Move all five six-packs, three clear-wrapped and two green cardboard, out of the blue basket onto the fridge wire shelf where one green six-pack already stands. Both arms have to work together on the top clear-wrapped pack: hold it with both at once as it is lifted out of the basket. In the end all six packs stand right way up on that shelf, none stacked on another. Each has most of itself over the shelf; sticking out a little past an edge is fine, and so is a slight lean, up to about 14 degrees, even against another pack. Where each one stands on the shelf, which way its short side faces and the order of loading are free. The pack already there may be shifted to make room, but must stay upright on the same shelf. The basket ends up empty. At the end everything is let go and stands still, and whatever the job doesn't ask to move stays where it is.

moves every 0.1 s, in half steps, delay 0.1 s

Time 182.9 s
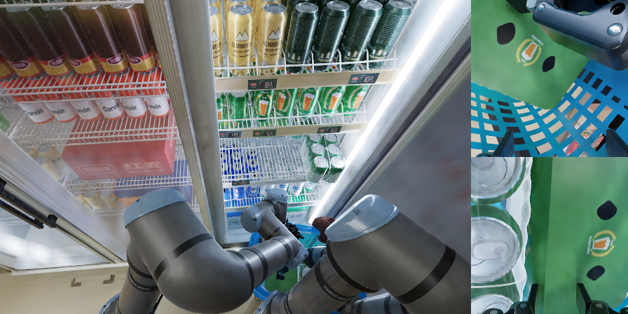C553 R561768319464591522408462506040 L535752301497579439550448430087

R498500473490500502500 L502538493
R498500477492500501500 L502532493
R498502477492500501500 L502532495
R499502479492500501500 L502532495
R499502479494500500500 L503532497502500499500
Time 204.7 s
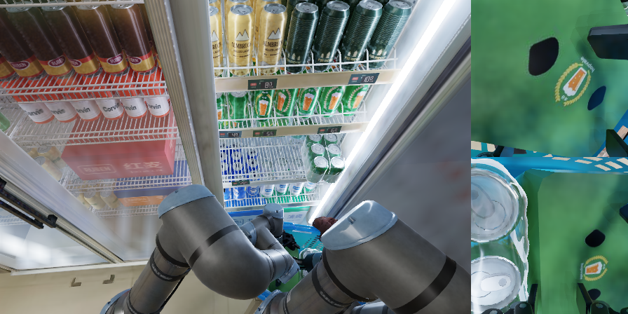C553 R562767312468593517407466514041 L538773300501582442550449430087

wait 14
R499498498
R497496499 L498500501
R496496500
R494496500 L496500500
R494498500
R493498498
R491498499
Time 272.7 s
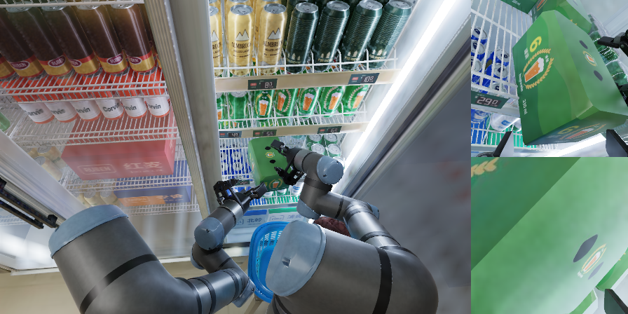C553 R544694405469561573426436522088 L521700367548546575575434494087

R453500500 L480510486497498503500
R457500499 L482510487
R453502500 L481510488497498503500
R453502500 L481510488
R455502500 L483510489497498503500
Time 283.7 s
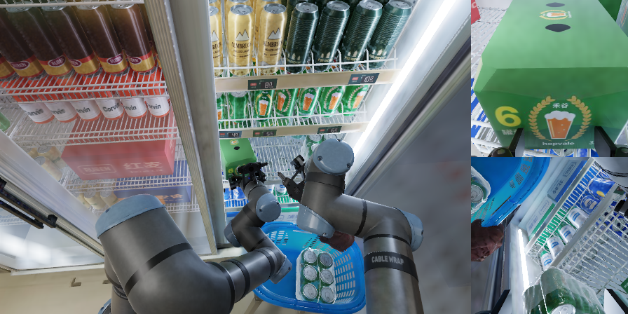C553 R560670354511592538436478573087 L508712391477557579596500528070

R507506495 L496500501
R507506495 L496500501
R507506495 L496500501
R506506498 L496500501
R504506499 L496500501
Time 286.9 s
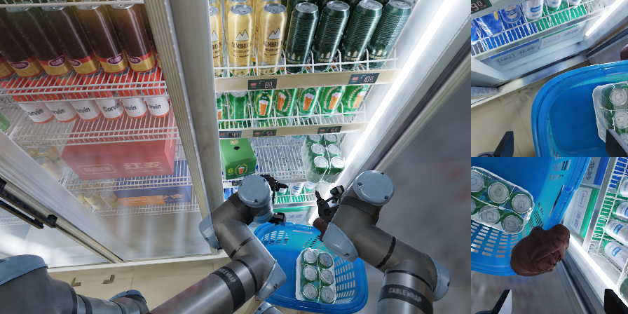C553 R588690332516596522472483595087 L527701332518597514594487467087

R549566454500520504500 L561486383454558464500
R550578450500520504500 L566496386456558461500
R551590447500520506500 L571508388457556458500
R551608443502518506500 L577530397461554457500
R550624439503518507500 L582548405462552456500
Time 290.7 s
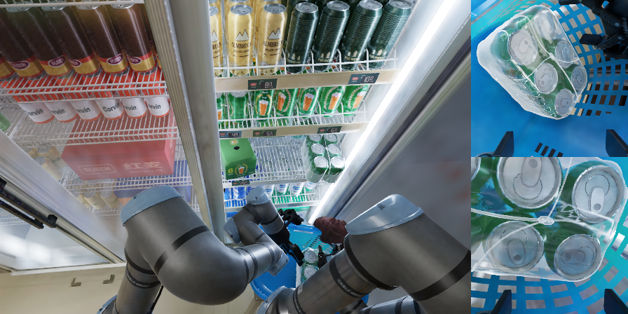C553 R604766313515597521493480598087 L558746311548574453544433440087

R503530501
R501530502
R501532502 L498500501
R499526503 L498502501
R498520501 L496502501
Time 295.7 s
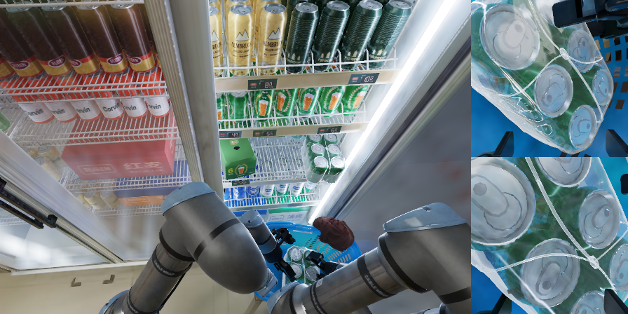C553 R581775314465587535443450565088 L554768302549575455543435438087

L512514498
L511514496
L511514496
L509512497
L509512497
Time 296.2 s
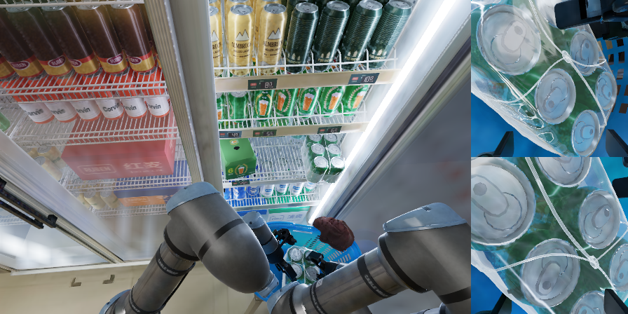C553 R581775314465587535443450565088 L556770302549575455543435438087

L507510497
L507510497
L507510497
L508508499
L508508499
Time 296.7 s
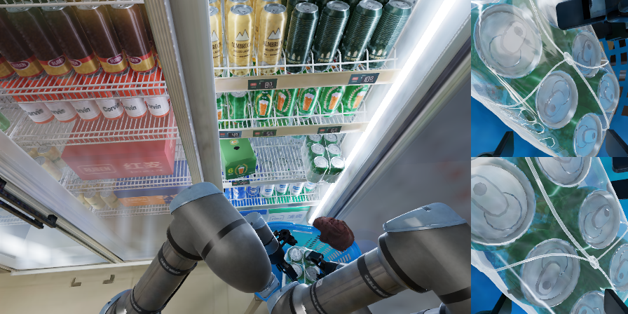C553 R581775314465587535443450565088 L557771302549575455543435438087

L508508499
L507508497
L506508498
L507508497
L507508497
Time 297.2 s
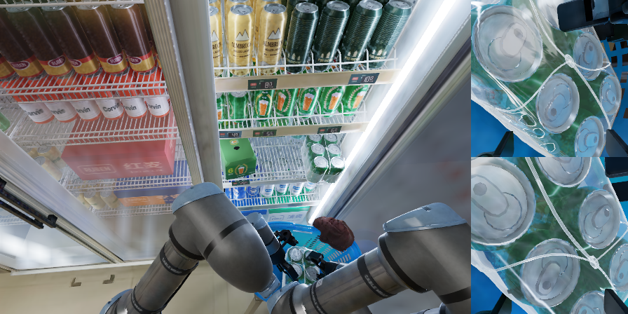C553 R581775314465587535443450565088 L557772302549575455543435438087

L507508497
L507506497
L506506498
L506506498
L506504498
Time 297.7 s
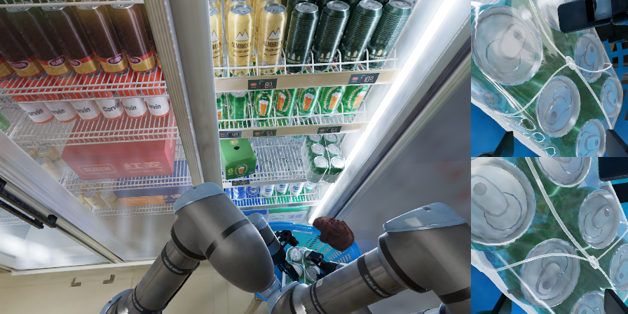C553 R581775314465587535443450565088 L558773302549575455543435438087

L504504499
L504504499
hold
hold
hold
hold
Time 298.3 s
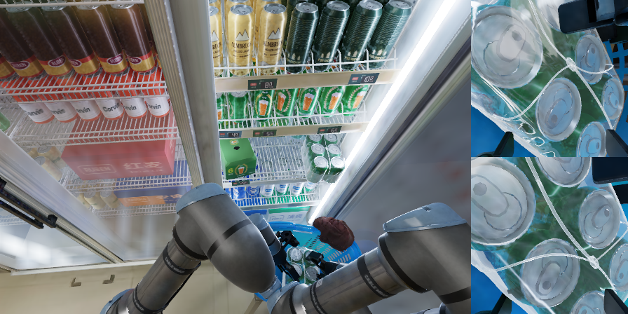C553 R581775314465587535443450565088 L559773301549575455543435438087

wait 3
R496500501 L503498501
R496500501
R494500502 L505498502
R494500500 L507500502
R494500500 L507500502
R493500498 L509500501
R491500499 L509500501
R491500499 L509500501
R489498498 L509498501
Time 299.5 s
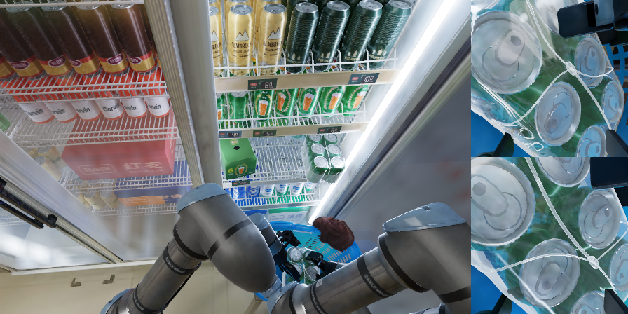C553 R581775314465587535443450565088 L560773302549575455543435438088

R489498498501498502500 L509498501
R486494497503498501500 L509494501
R486492497 L509492501501500497500
R486490497505498502500 L509490501
R486486497507498502500 L511486500
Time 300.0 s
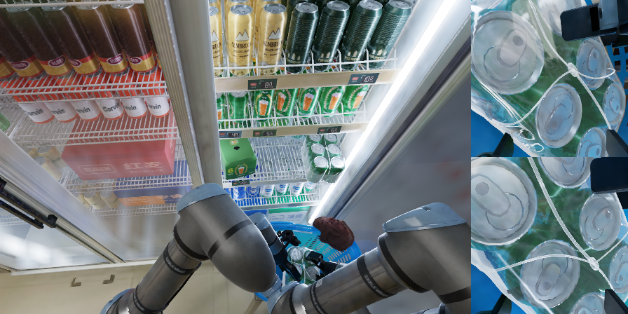C553 R581774314466587535442451565088 L560774302548575455544435438088

R484482497507498502500 L511480500
R484480497507496502500 L511474500500498496500
R484476497507496502500 L511468500500498494500
R482474498506496504500 L511464500500496494500
R480470499504498505500 L509460501499496492500
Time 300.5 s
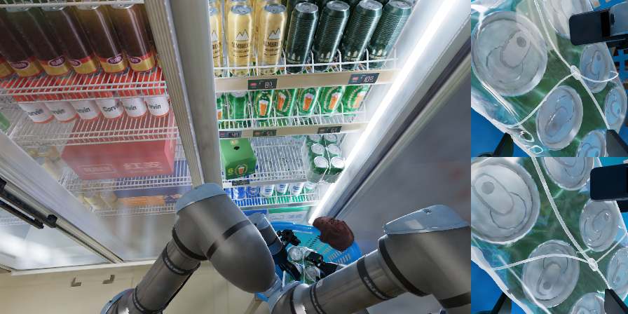C553 R580772313466586538440449562088 L560772302549575456545435438088

R478468499502498506500 L509456501497496493500
R476468498500498506500 L507454502497494493500
R476466498500498506500 L507452502497494493500
R473466497498498507500 L504452500495494493500
R471466498499498509500 L504450500497494493500
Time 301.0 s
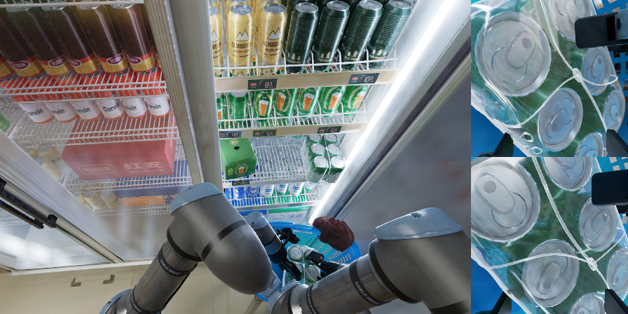C553 R579767313465585538440448561088 L559768302551574457546434441088

R471466498497498510500 L504450500495494493500
R471466498497498510500 L504450500495494493500
R472466500497500510500 L504448500495494493500
R472464500496500508500 L504448500495494493500
R472464500496500508500 L504446500495494493500
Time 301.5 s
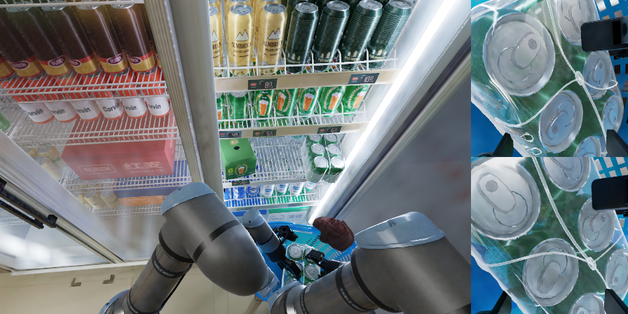C553 R578762313463585537441447561088 L558763303553573457548432444088

R470464500496500508500 L504446499496494495500
R470464499497500510500 L502446499496494495500
R470464499495500510500 L502446499496494495500
R470464499495500510500 L502446499496494495500
R470462500495498510500 L502446499496494495500
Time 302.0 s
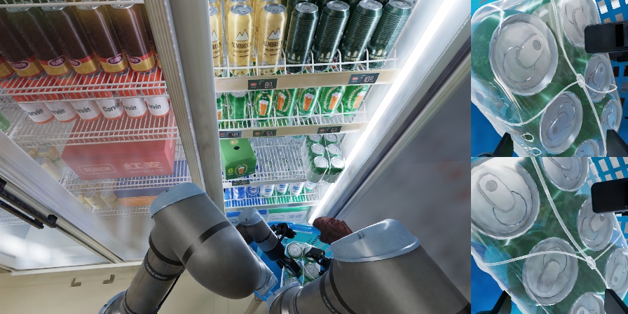C553 R576757313461585536442447562088 L557757303555572458550431447088

R468462501495498510500 L502446499496494495500
R468462501497498510500 L502446499496494495500
R468464499497500510500 L502446499496494495500
R468464499496500508500 L502446499495494493500
R470466500496500508500 L502448499495496493500
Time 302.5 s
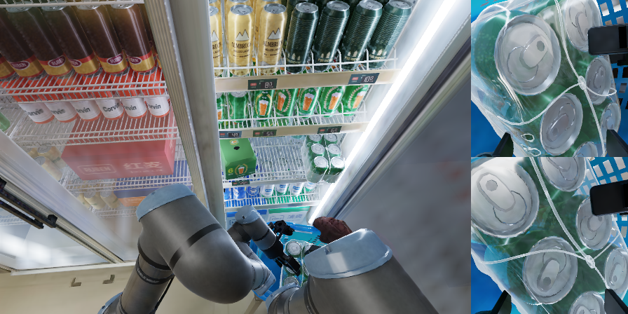C553 R575751313458584534443447562088 L555752303557571458552430451088

R470470500496500508500 L504452499496496495500
R472474500496500508500 L503456497496496495500
R474478499496500508500 L505460496498498494500
R475482501498500507500 L505466496
R477486500498500507500 L505470496
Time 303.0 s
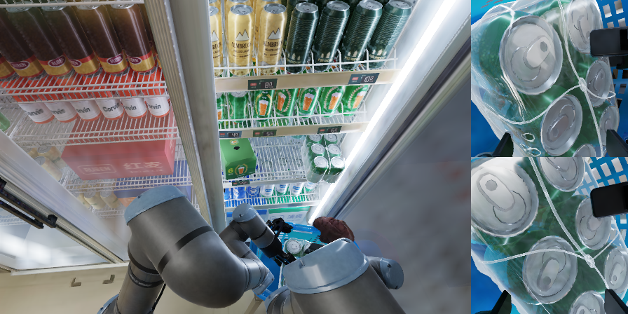C553 R573747313457584533444447563088 L554747304558570459553429454088

R479492501498500507500 L507474495
R482494503 L507478495
R484498502 L507480495
R485498501 L507482495
R487500500 L507484495
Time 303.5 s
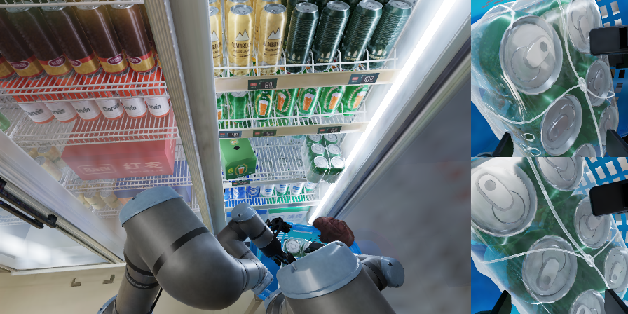C553 R573745313456584532444447564088 L554746303559570459553429454088

R488500502 L507484495
R488500502 L509484497
R488500502 L509484497
R488500502 L509486497
R487500500 L507486497
R487500500 L507486497
R488500502 L507486497
R488500502 L507486497
R488500502 L507486497
R490500502 L509486497
R490500502 L510486498
R490498502 L510486498
R490498502 L510486498
R490498502 L510486498
R489498500 L510486498
R487500500 L510486498
R487500500 L510486498
R487500500 L512486498
R487500500 L513486500
R485498499 L513484500499500496500
R485496499 L513484500
R483492500 L511480500
R481488501 L509474501499498496500
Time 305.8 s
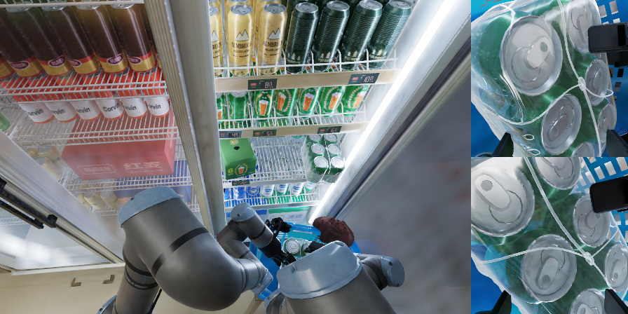C553 R572745313456584532444447564088 L553745303559570459553428455088

R478484499498500505500 L508468499
R477478500498500507500 L507462502499496496500
R475474501496500508500 L504456500497496497500
R473470502496500508500 L503454501497494497500
R473466502496500508500 L503450501497494497500
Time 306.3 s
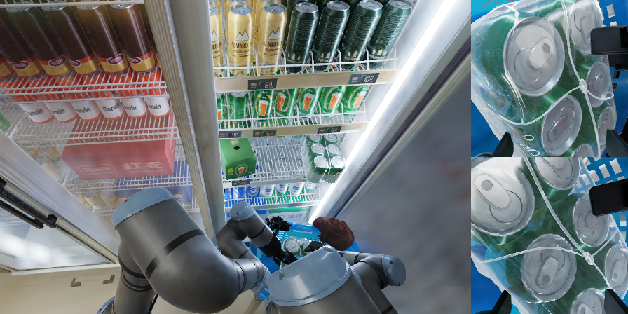C553 R572743313455584531445447564088 L553743304559569459554428456088

R471462502496500508500 L500448500497494497500
R471460502495500510500 L500446500495494498500
R471460502495502510500 L500444500495494498500
R469460503495502510500 L498444501495494498500
R469458503495502508500 L498442501495494498500
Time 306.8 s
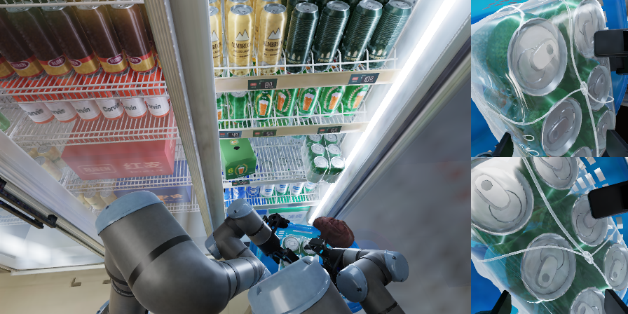C553 R570737314454583530446447565088 L552737304560569460557428460088

R467456504496500508500 L498440501496494500500
R467454504496500508500 L498440501496492500500
R466450506496500508500 L499436503496492500500
R466448506495500510500 L497434503496492500500
R465444509495502510500 L496432506497490499500
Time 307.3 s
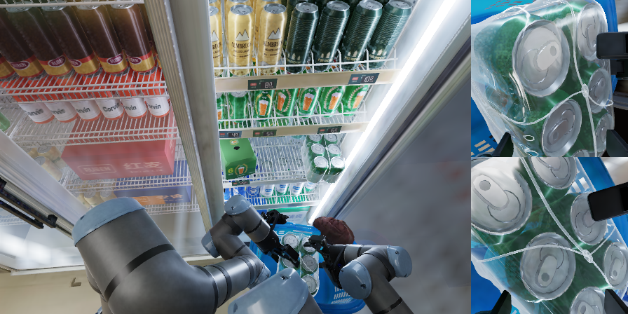C553 R568731314452583528447447566088 L550730305561569461559428465088

R464442511495502510500 L495428508497490499500
R463436514497502510500 L495426510497488499500
R461434515496502508500 L493422511496488500500
R461430517498500507500 L494420513496488501500
R460428519 L496418517496488501500
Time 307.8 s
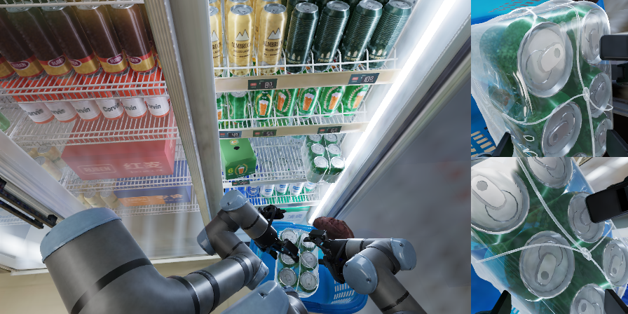C553 R566722315450582527449447568088 L548721306562569463563428470088

R461424521502498506500 L496414518498486501500
R461422521506498504500 L497412520498486501500
R463422522507498502500 L499412522500486500500
R464420524509498501500 L500412523502486499500
R465422526508498499500 L502414523504486499500
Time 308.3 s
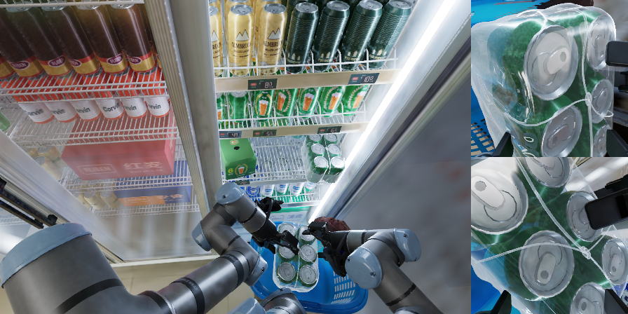C553 R563712318449582527449446567088 L546711309563571467567430476088

R469422524508498499500 L504414522506486498500
R470426524508498499500 L506416521508488499500
R472430523506498498500 L507420519510488498500
R474438522506500498500 L510428515510490498500
R477444519 L511434513511492496500
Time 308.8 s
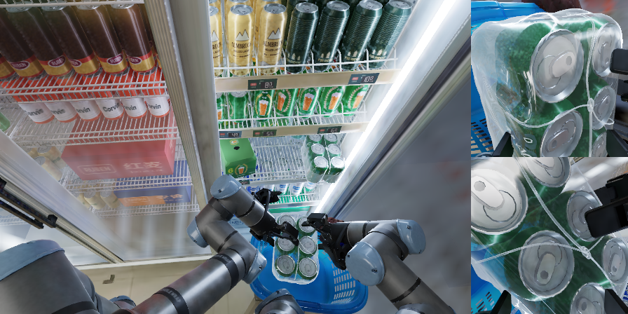C553 R561701321451582530446445564088 L544701313564572474570431480088

R480454516 L514442508511494496500
R484460514 L515448505509496497500
R485470512501502502500 L516456503507498497500
R486476509 L515462501507498495500
R486484507 L512470498505500496500
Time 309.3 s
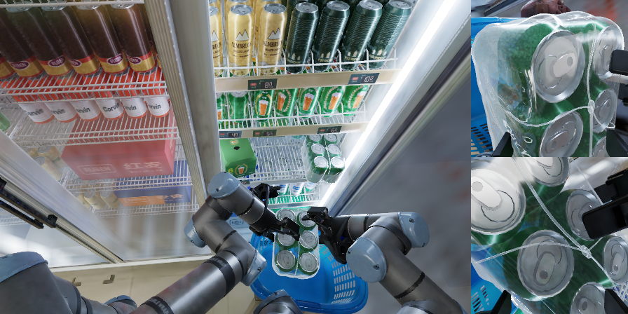C553 R560694324453582531446445563088 L544695315564574480571433479088

R487490505 L511474496504500494500
R489492506 L513472495504500494500
R491494503 L515476494502502495500
R491496503 L514478493502502495500
R491498503 L512482493502502495500
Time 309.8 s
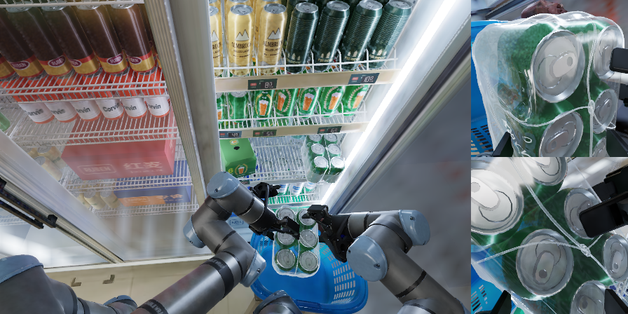C553 R560693324453582531446445564088 L544694315564574481571433479088

R491498503 L512482493
R490498502 L510484492
R490498502 L511484494
R490498502 L511484494
R490498502 L511484494
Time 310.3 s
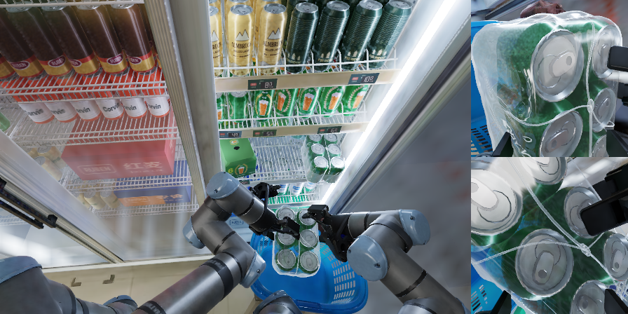C553 R560693324453582531446445564088 L544693315565574482571433479088

R493498503 L511486494
R492498501 L511486494
R500500500500500500500 L500500500500500500500
hold
R510502498 L490502502
R518504497 L482506503
R520506497 L480506503
R518504497 L482504503
R518504497 L487504500
R514502497 L492502501
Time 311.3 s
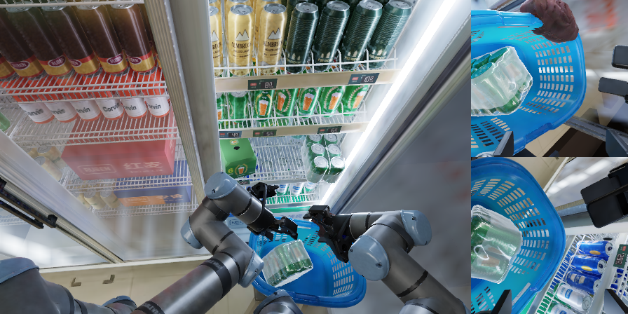C553 R562694324452582531446445564087 L542694315565574482571433479087

R508500499 L496500500
R504500500
hold
hold
hold
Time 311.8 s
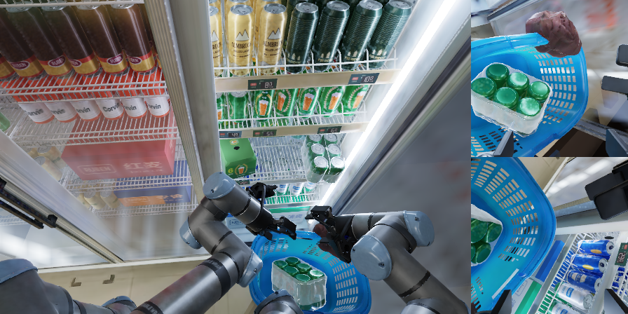C553 R563694324453582531446445564087 L541694315565574482571433479087

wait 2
R508508499497500497500 L502508493496502500500
R516516498495500493500 L501514485491504499500
R518518497493500494500 L503516484489504500500
R524524495492500490500 L501522480487506500500
R528528494491502488500 L502526478485506501500
R530532493489502489500 L503528473483506500500
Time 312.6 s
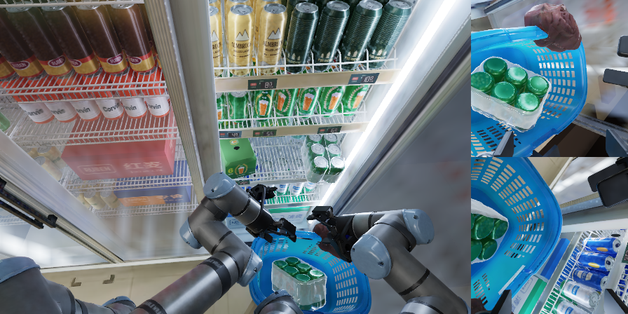C553 R565696324455585529445448565087 L541695313565573478570432480087

R531534493489502487500 L502530471483506500500
R533536492489502487500 L503532469481508501500
R531534493489500487500 L502530471483506500500
R531534493489500487500 L502532471483508500500
R533536492489500487500 L503532473481508501500
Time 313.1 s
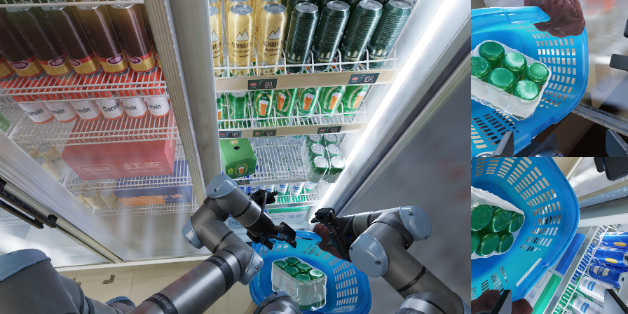C553 R570700323462589525442456568087 L542699309564571469570430484087

R533536492489502487500 L504532471480508499500
R533536492489502487500 L504534471480508499500
R534536489489502487500 L506532470480508499500
R534538489491502486500 L506534470480508499500
R529532491491502488500 L504528475483506500500
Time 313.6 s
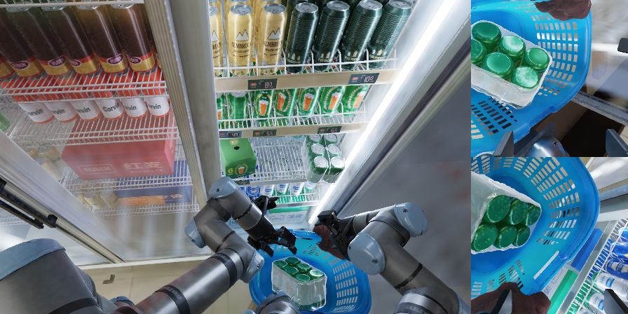C553 R576705322468593520440464571087 L542704305563567460569428488087

R526532490491502488500 L505530474483506500500
R528532490491502488500 L505530474483506500500
R529534487491502486500 L507534474483506500500
R531534486491502486500 L509536471483506500500
R531536486491500486500 L509536471480508499500
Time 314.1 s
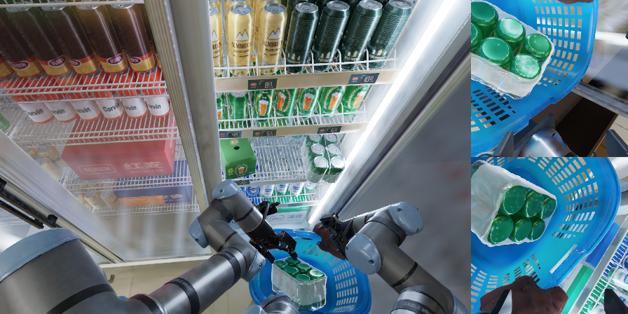C553 R581710321475595517438471573087 L543708301561563452568427492087

R531536486491500486500 L510536469480508499500
R526530488491500488500 L508530476485506499500
R525530486491502488500 L510530475485506499500
R525530486491502488500 L511532477485506499500
R526532484491502488500 L512536474483506500500
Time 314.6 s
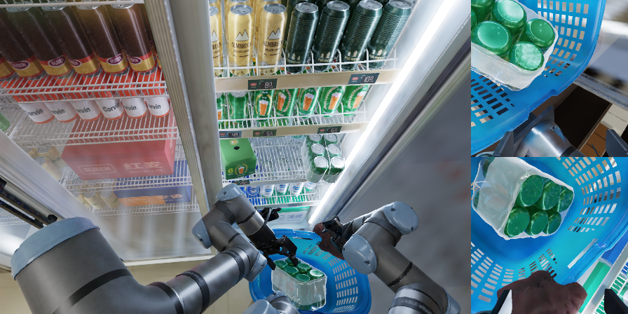C553 R585715319482598512437479575087 L544713297560558445568426496087

R528534483493502488500 L514540474482508498500
R528536483493502486500 L516540473482508498500
R530536483493502486500 L516540473482508498500
R522530485494502489500 L513534478485506499500
R520530486494500489500 L516534479487506499500
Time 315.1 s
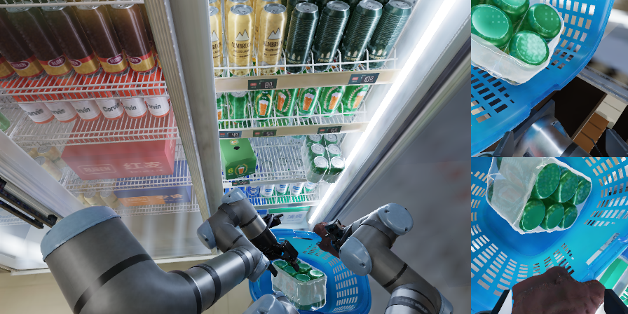C553 R590719317489599509436486576087 L546718293558552438567426501087

R518528485495500491500 L516534481487506499500
R520530484495500491500 L519538482487506499500
R520532484494502489500 L521540482487506499500
R522532483494502489500 L521542482487506499500
R522532483494502489500 L521542482487504499500
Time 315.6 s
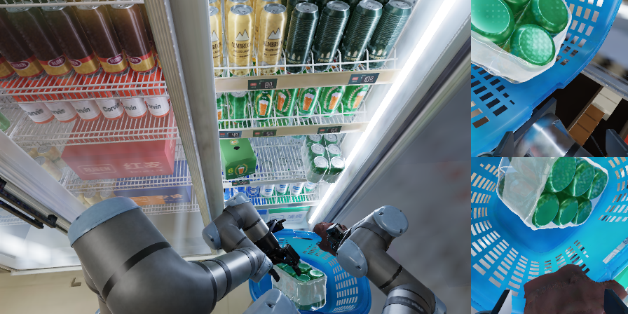C553 R593723315494600506436492577087 L548723290557547432567426504087

R516526486495502491500 L518534485489504500500
R512526487495500493500 L519534489491504499500
R508524488 L520532490494504500500
R507524491 L521532492494502500500
R505524492499500496500 L519532495494502500500
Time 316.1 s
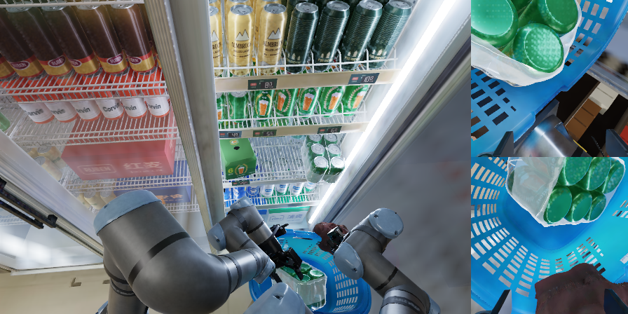C553 R596727313499600504437496577087 L551729288555543429566426507087

R505522492 L519530495
R505520492 L518528496
R504518492499500496500 L516526496496502500500
R502514495 L512520498
R502514495 L512518498
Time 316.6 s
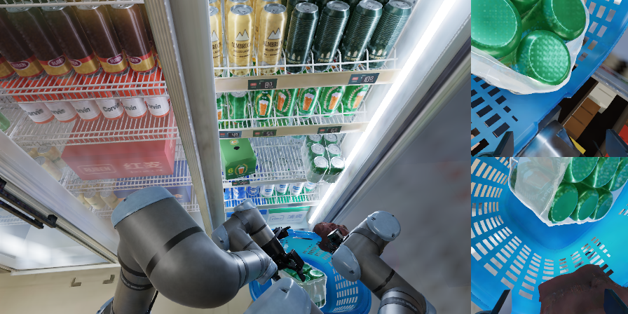C553 R597730312501600503436498577087 L553733287555541427567426508087

R500512496 L511516500
R499512496 L511516500
R497512497 L511516502
R497512497 L511514500
R497510499 L511514500
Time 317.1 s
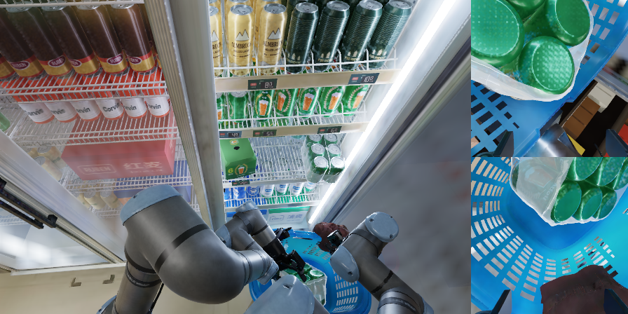C553 R597732312502600503436499577087 L555735287555540427566426509087

R497510499 L509512501
R497508499 L509512501
R497508499 L509510501
R497508497 L509510501
R497508497 L507510502
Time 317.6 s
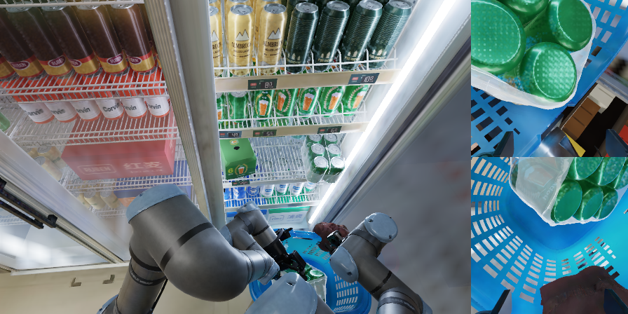C553 R597733312502600503436499577087 L556737288555540427566426509087

R497508497 L506508500
R497506497 L506508500
R499506498 L506508500
R499506498 L506508500
R499506498 L506510500
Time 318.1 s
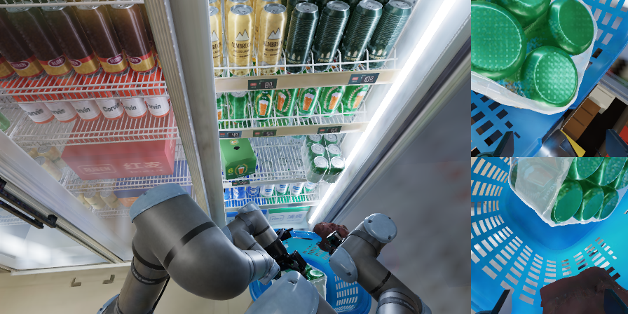C553 R597733312502600503436499577087 L556738288555540427566426509087

R497506499 L507510502
R497506499 L507510502
R497506499 L507508502
R499506498 L506506500
R499504498 L504504500
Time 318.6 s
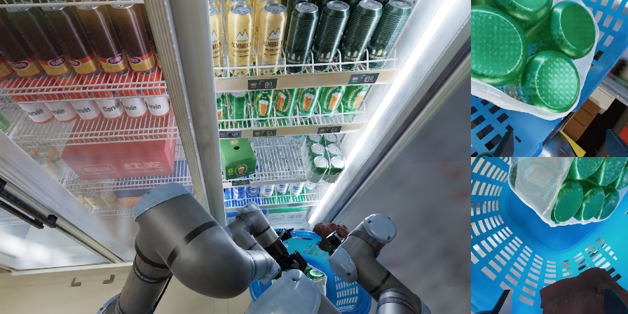C553 R597734312502600503436499577087 L557739288555540427566426509087

R499504498 L504504499
hold
hold
hold
hold
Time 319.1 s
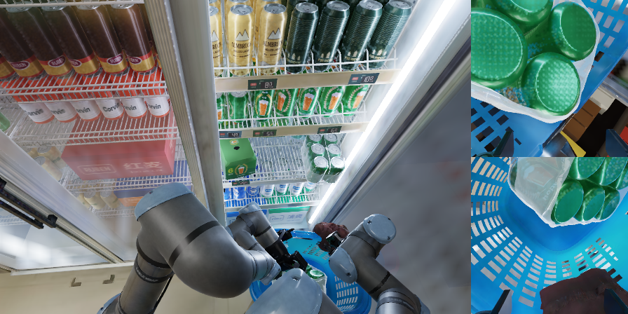C553 R597735312501600503436499577087 L558739288555540427566426509087

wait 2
L503498501
L509498501
L518498504
L527498505
L534498505
L536498506
L534500506
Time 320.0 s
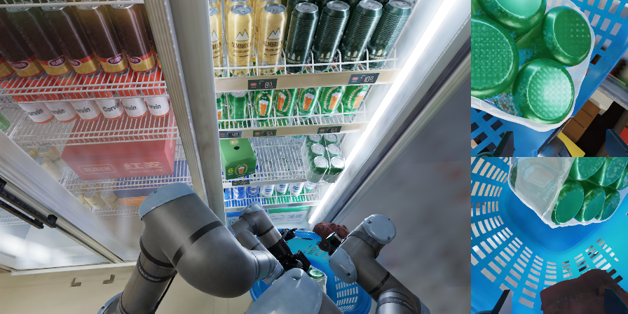C553 R597735311501600503436499577087 L561739288555540427566426509087

L533500507
L533500507
L533500507
L531498508
L528498507
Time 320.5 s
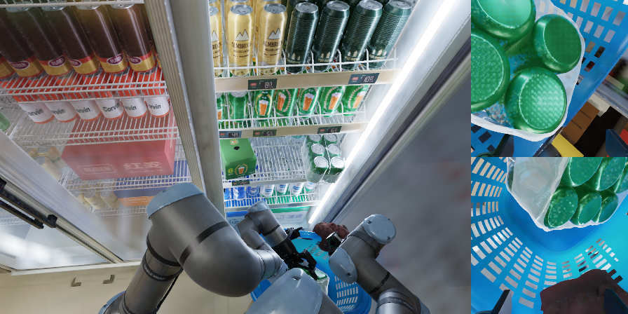C553 R597735311501600503436499577087 L566739289555540427566426509087

L518490508
L507484508
L494476507
L484470508
L478464508
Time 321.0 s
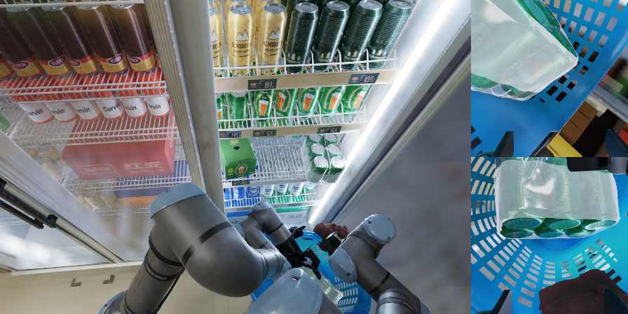C553 R597735311501600503436499577087 L568738290554540426567426509087

L473462508
L475468507
L479472506
L484480504
L488488502
